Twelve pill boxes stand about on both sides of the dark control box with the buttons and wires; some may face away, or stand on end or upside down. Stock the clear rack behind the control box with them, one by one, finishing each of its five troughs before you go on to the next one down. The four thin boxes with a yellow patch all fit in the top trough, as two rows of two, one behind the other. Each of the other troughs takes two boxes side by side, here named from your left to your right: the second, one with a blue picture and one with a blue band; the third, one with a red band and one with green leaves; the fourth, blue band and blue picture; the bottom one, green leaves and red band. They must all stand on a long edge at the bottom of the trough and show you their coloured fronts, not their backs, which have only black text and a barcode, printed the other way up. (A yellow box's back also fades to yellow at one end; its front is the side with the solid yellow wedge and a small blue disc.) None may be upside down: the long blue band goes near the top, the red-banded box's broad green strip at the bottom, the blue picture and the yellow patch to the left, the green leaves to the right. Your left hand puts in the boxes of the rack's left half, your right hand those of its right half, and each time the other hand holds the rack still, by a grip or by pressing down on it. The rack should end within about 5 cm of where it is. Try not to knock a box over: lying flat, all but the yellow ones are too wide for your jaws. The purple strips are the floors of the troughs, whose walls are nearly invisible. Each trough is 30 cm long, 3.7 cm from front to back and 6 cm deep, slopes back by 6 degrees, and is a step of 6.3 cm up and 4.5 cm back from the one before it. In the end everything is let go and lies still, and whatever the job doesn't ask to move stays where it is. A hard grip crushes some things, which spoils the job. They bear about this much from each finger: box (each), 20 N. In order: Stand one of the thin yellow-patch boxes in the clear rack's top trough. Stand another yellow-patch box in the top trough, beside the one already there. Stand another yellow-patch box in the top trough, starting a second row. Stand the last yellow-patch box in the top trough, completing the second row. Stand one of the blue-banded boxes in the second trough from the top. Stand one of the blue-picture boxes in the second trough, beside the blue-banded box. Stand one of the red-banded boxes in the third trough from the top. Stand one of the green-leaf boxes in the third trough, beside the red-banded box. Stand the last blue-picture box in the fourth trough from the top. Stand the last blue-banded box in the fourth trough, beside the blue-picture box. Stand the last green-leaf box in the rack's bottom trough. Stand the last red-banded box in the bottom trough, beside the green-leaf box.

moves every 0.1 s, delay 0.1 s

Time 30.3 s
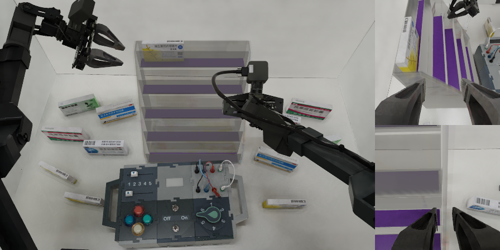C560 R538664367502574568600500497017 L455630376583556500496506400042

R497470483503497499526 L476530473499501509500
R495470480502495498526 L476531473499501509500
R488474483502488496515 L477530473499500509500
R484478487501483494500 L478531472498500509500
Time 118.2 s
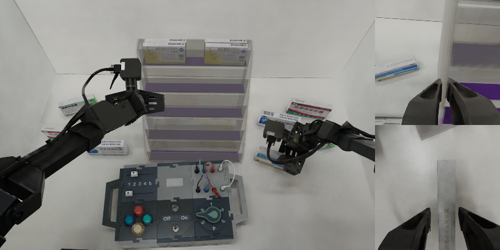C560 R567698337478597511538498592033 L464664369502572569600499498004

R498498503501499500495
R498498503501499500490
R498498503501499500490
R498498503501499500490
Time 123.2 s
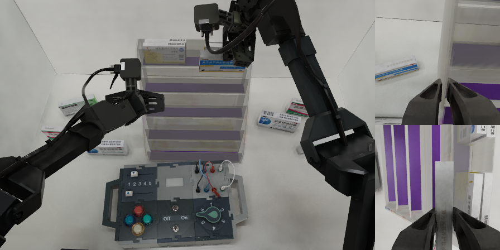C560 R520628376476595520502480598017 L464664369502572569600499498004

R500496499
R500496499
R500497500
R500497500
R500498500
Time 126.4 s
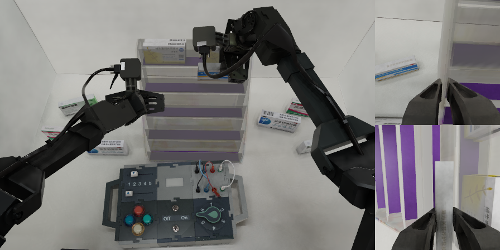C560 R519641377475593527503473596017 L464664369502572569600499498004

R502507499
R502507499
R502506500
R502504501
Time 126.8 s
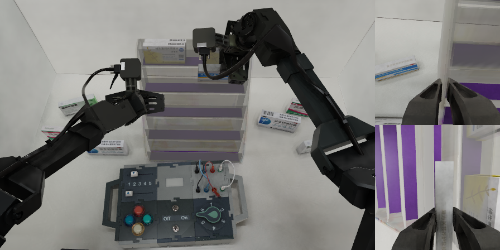C560 R520642377476593526502473596017 L464664369502572569600499498004

R502504501
R502504501
R501503500
R501503500
R501503500
R501503500
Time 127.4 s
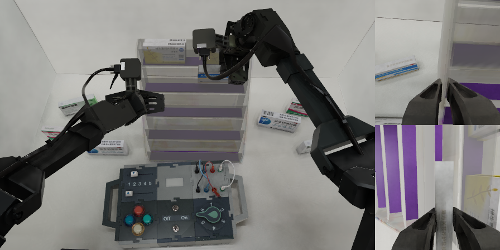C560 R520642377476593526502474596017 L464664369502572569600499498004

hold
hold
hold
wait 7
R500499500500500500514
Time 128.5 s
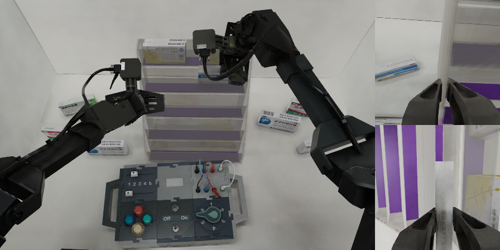C560 R520643377476594526502474597017 L464664369502572569600499498004

R500499500500500500509
R500499500500500500505
hold
R501490497
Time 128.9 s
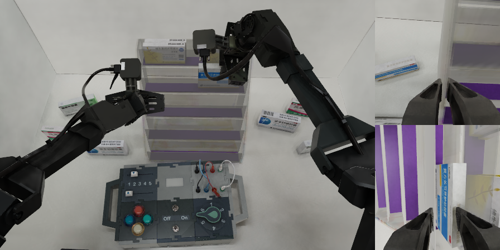C560 R520643377476594526502474597026 L464664369502572569600499498004

R502481493
R503472490501501501500 L500497501501500500515
R504463489503502501500 L499495500500500501515
R503469492504508503500 L500495500500500500510
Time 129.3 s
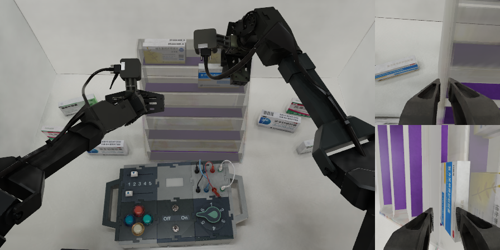C560 R521640374477594524502476597026 L464664369501572569600500498012

R502480494503513504500 L501494501
R502491495503516504500 L502486495
R502496495502516504500 L501478488
R501497494503515505500 L501475482501499499533
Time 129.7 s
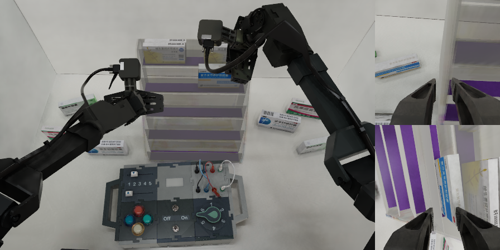C560 R523635373478593530518474595026 L464663368501573568600500499017

R501499493503515505500 L501476480500497498533
R502501493503515505500 L497487484497492495521
R501501493504515505500 L494496488495487493500
R501503493504515505500 L488503490493482491500
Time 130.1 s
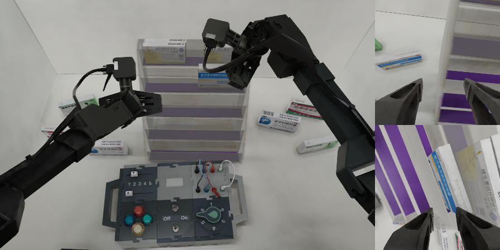C560 R525637371479591536539474588026 L463657362499575567600497505050

R501503493504515505500 L485505490493481491500
R502505492504515505500 L483507490493481491500
R503504492504515505500 L480508491493480491500
R502505492504514505500 L477510493493479491500
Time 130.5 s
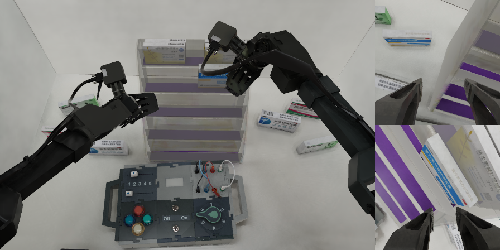C560 R527639370482589542555474579026 L460659357494580559597490524050

R502505493504514505500 L476513493492479491500
R503506493504514505500 L477515494492479491500
R503507493504514505500 L477518494491479492500
R503507493505514505500 L478521495491479492500
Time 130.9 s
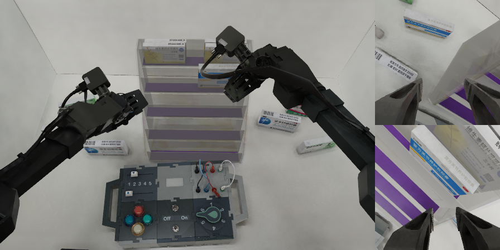C560 R530643367486586549573476564026 L452663354489587548584483551050

R503507492505514505500 L478521496491479492500
R503507492505514506500 L479521498491479492500
R504507493505513506500 L479520499492479492500
R503507493505513506500 L480519500492479492500
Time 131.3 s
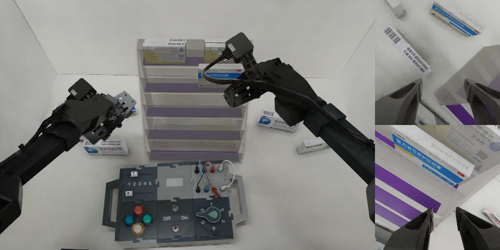C560 R533646365490583555586479546026 L445670351487593534568483572050

R504508493505513506500 L480519500492479492500
R503508493505513506500 L480519500492479492500
R504509493505512506500 L480519500493479492500
R504509494505512506500 L481519500493479492500
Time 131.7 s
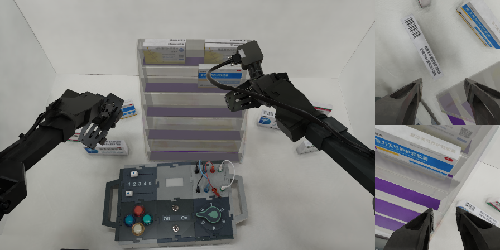C560 R536649363495580560595485528026 L440677350489597521547486587050

R504508495505511506500 L482518501493480493500
R501505496503507503500 L487513502495485495500
R499505497503505503500 L489511502496487495500
R498505497503505503500 L491510502496488495500
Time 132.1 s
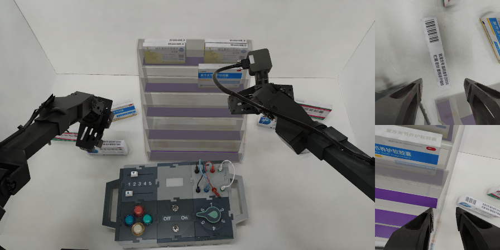C560 R539652362499577564599491512026 L435682349493599511527491596050

R499504498503505503500 L490510502496488496500
R498504498502504502500 L491509503497489497500
R497503499503504503500 L493508503497490497500
R497504500503504503500 L494508504497490496500
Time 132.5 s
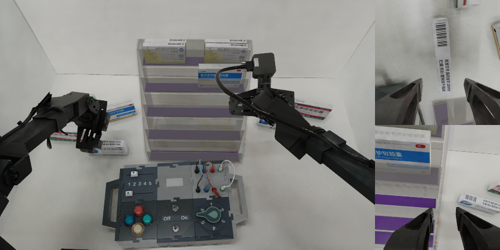C560 R540654361501575566600495503026 L433685348496600506516495599050

R496505501503504503500 L493508504497490496500
R497506501502503502500 L494508503497490497500
R496505500 L494505503499493498500
R495506499 L496503503500496499500
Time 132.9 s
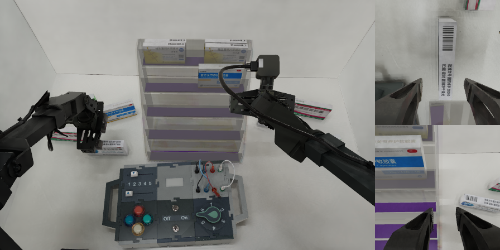C560 R541654362503573569600499497026 L432687348499600502507498600050

R494506499 L496502504
R495506498 L496501504
R496504499 L496502503
R498502500 L496501503
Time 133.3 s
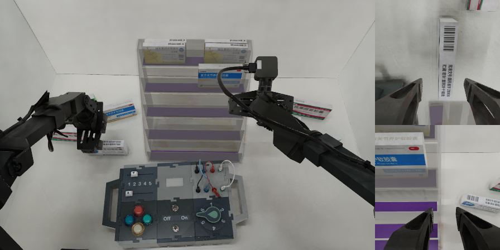C560 R540655362503573569600499497026 L432688348500600501505499600050

R498502500 L497500503
R499500500 L498500503
L499500502
hold
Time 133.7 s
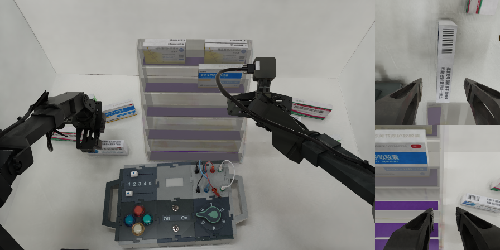C560 R540655362503573569600499498026 L431688349500600502503498600050

hold
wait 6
R500504504 L500506501500500500495
R498508508 L499511502501499499495
R498511513 L499518502501499499490
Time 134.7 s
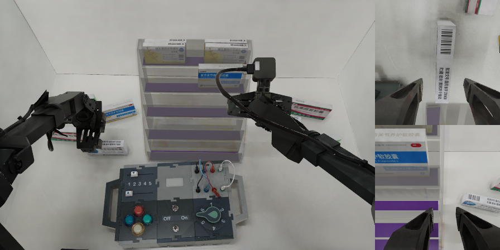C560 R540656362503573568600499498026 L431689349500600502503498600048

R499510517501501501500 L499522500501499499493
R501509518502501501495 L500523498500499500492
R503508518502501501495 L500522496499500500495
R504505516502501500495 L500518495
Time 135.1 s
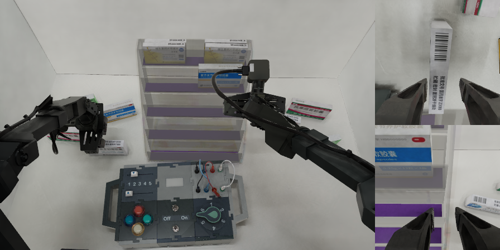C560 R538662366502573568600499498024 L431695351501600505501495600037

R504502514 L500514494
R504499510501501500490 L500509494
R504497507501501501491 L500506493
R504495507502501501495 L500505494498500500495
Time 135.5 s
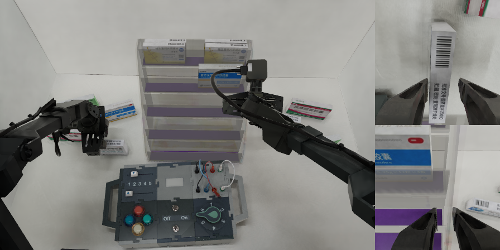C560 R538664368502573568600499498015 L431698352501600505501495600036

R504495506 L500505493498500500495
R504495506501501500495 L500505493498500500490
R504496505501501500495 L500503494498501500490
R503497504501501500495 L500502496499500500490
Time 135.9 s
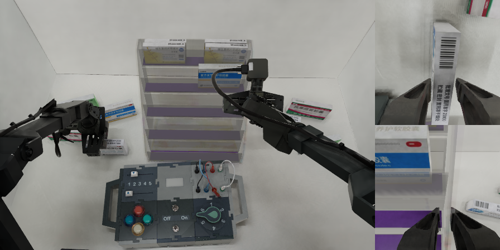C560 R539664369502573568600499498009 L431699351501600504501496600026

R501498502501501500495 L500502497499500500490
R500498502501500501495 L500502498499500500491
L500501499500500500493
L500501498499500500495
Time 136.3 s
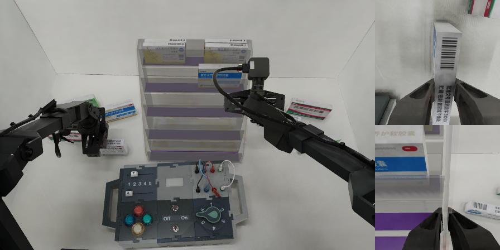C560 R539663369503573569600499497004 L431699351501600504501496600020

L500501499500500500495
R500502500500500500505 L500490499500500500505
R500504499 L500479499
R499503499 L502466500499501501500
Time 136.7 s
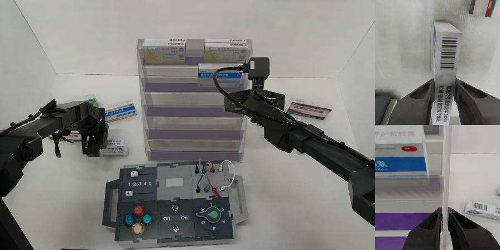C560 R539663370503572569600499497004 L431698350501600502501498600020

R500504498 L503454505499501502500
R500504497 L504452509500502502500
R500503497 L508451512501502502500
R500504497 L511450512500503503500
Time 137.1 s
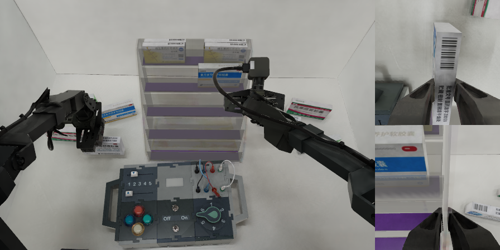C560 R539663370503572569600499497004 L431688348499600497502503600020

R500504497 L513448512500503503500
R500504497 L511460511502503502500
R500503497 L512460511502502502500
R500503497 L514456512502502502500
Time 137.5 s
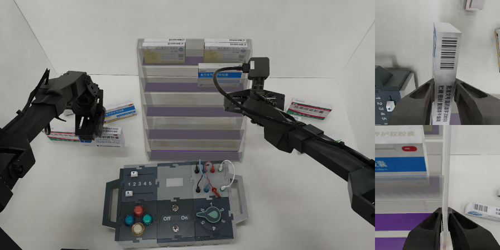C560 R539663370502572570600499497004 L434676350496600493504507600020

R500503497 L518449512501503503500
R500503497 L514460511502502502500
R500503497 L517461511503502501500
R500503498 L520459512503502501500
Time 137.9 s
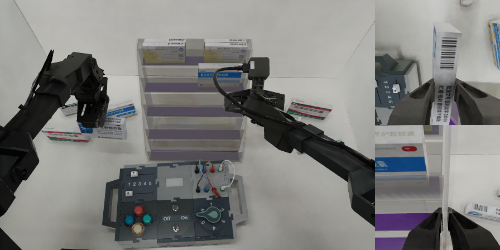C560 R539663370502572570600499497004 L438666351494599490506510599020

R500503498 L525454513503502501500
R500503498 L521465510503502501500
R500503498 L522470511
R500503497 L526470514
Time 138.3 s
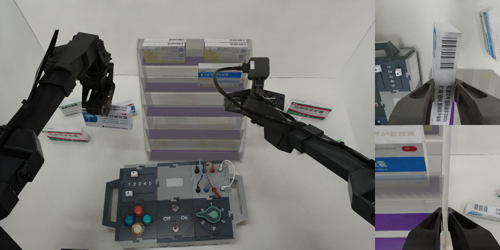C560 R539663370502572570600499497004 L444654354493599491507510599020

R500503497 L528469515
R500503498 L532468515504501499500
R500503498 L533468516504501499500
R500503498 L524476512504501499500
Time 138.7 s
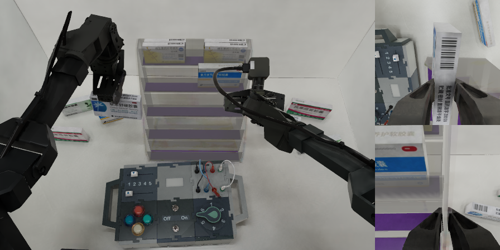C560 R539663370502572570600499497004 L453646358493599492506509599020

R500503497 L526476511504501499500
R500503498 L529474514505500499500
R500503498 L534471516506500498500
R500503498 L538470517507501498500
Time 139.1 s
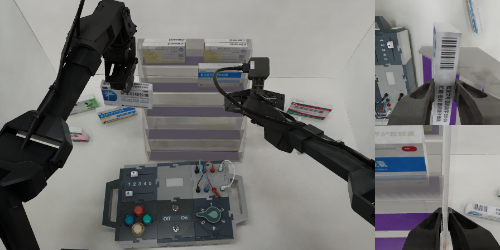C560 R539663370502572570600499497004 L461640362493600494506507600020

R500503497 L538472518509500498500
R500503498 L536475519510500497500
R500503498 L525481513508500498500
R500503498 L522484513509500498500
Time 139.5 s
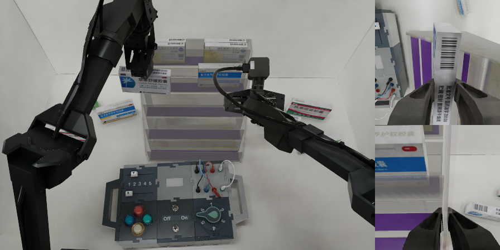C560 R539663370502572570600499497004 L472635368495600500506500600020

R500503498 L520484513510500498500
R500503497 L521485513510500498500
R500503497 L519485510509500498500
R500503498 L516486509509500498500
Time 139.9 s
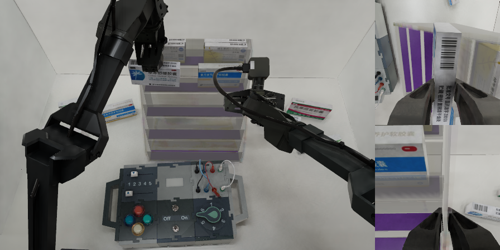C560 R539663370502572570600499497004 L478633373497600507505493600020

R500503498 L513487508509500498500
R500503498 L512488508509500498500
R500503497 L512488508509500498500
R501503497 L512488507509500498500
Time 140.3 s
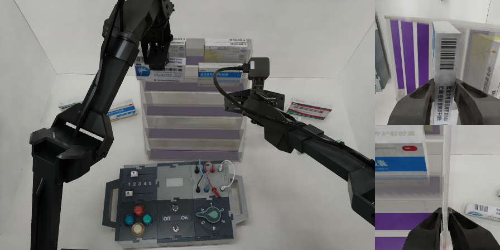C560 R539663370502572570600500497004 L481632375498599513503487599020

R500502498 L511489507509500498500
R501502498 L510490506508501499500
R501502499 L507488504506501499500
L506488501505501499500
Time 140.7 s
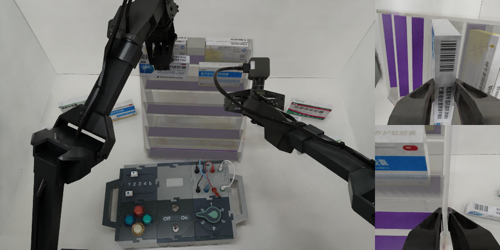C560 R539663370502572570600500497004 L483633377498598518502482598020

R500502499 L505488501504501499500
L505488501504501499500
L505488500504501499500
L505489500504501499500
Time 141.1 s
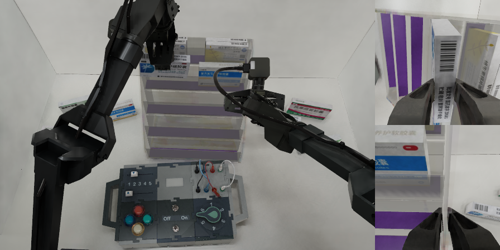C560 R539663370502572570600500497004 L484632377498598519502481598020

L503490500503501499500
L502490499
L501491499
R500502499 L500494499
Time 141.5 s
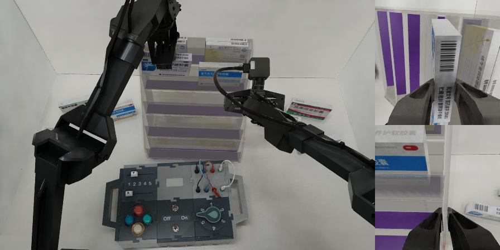C560 R539663370502572570600500497004 L485632378499598521503479598020

L500496499
L500496499
L500497499
hold
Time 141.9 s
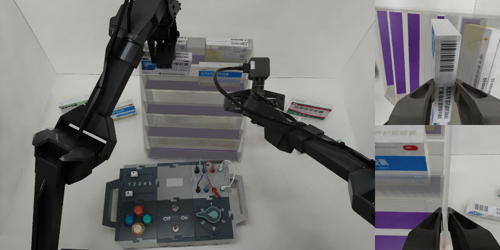C560 R539663370502572570600500497004 L485630378499598522503478598020

hold
hold
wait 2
L501507502501502497500
L504512505501504495500
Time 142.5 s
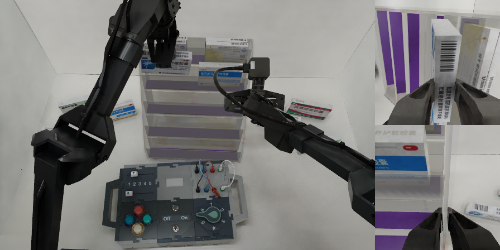C560 R539663370502572570600500497004 L485630377500597522503478597020

L504517508502504492500
L503520509501504491500
L498516509501502493500
L495516507500500496500
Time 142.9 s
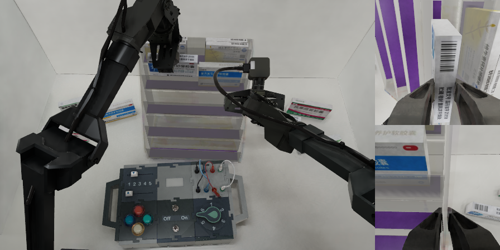C560 R539663370502572570600500497004 L489634378509597524508475597020

L495516505
L496513503
L496512503
L495511503
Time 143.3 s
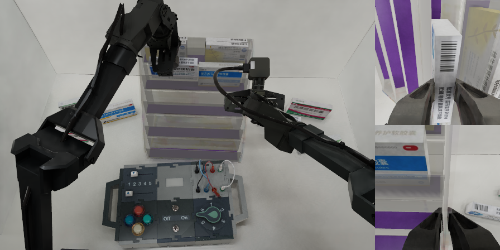C560 R539663370502572570600500497004 L489639380513596524508475596020

L495511503
L495511503
L495509503
L494506502
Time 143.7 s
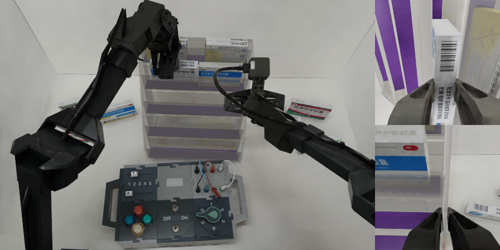C560 R539663370502572570600500497004 L489641380513596524508475596020

L494504502
L494503502
L494503502
L494503502
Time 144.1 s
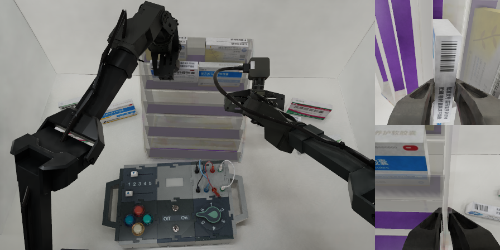C560 R539663370502572570600500497004 L489642380513596524508475596020

L495502501
L497501501
hold
hold
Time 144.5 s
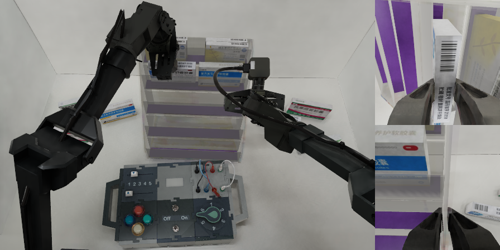C560 R539663370502572570600500497004 L488643381513596524507475597020

hold
L500500500500500500514
L500500500500500500509
L500500500500500500505
hold
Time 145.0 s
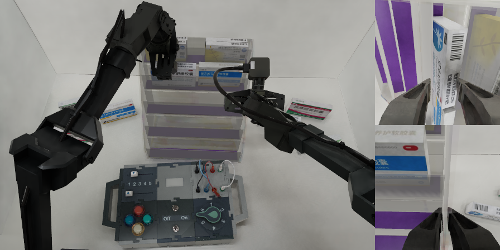C560 R539663370502572570600500497004 L488643381513596524507475597029

L499490496
L498480492
L495473488500500501518
L494470487501500501518
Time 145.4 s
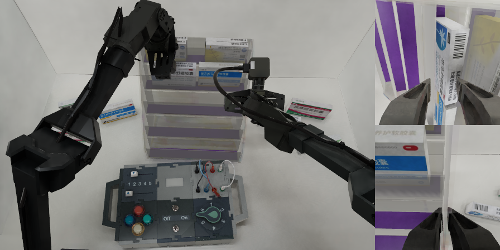C560 R539663370502572570600500497004 L487640379512597523508476597033

L484481487500499502511
L475493486499499504500
L466508487497499505500
L462514489497499505500
